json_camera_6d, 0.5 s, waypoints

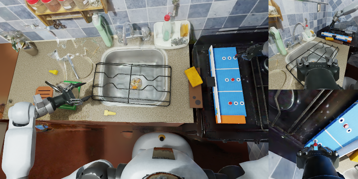R 583 -192 925, -15 -4 99, -72 68 -8, 15. L -234 -2 836, 80 -37 46, 54 78 -30, 76. Camera 1363, -16 -27 -95
{"right": {"position": [0.583, -0.192, 0.925], "rotation": [0.673, 0.728, 0.133, -0.725, 0.685, -0.078], "gripper": 0.015}, "left": {"position": [-0.234, -0.002, 0.836], "rotation": [0.251, -0.495, -0.832, 0.540, 0.785, -0.304], "gripper": 0.076}}

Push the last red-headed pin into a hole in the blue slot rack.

{"right": {"position": [0.581, -0.193, 0.928], "rotation": [0.669, 0.728, 0.148, -0.725, 0.683, -0.084], "gripper": 0.000}, "left": {"position": [-0.234, -0.002, 0.836], "rotation": [0.251, -0.495, -0.832, 0.539, 0.785, -0.305], "gripper": 0.077}}
